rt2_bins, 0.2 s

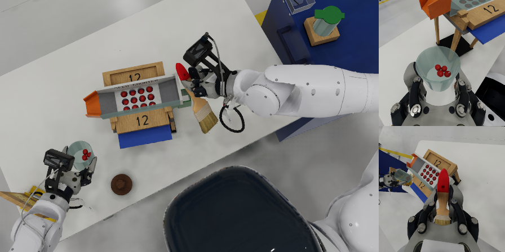R 469 -140 328, 63 46 -62, 32 -89 -34, 26. L 474 203 195, 56 -70 -45, -78 -63 0, 74. Camera 195 26 1299, 17 -11 -98, -52 -85 0

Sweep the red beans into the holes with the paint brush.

0 128 115 110 123 139 120 255 116 135 124 131 128 139 179
